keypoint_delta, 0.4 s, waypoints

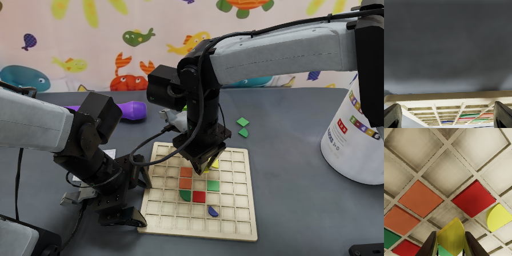R 53 486 376, 8 100 -6, 75 -2 66, 22. L -64 500 291, 53 84 2, 2 -4 100, 80. Camera 521, 5 70 71, 100 -6 0

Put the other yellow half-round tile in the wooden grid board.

R486500508501500502493501497 L494513489480515498475511489
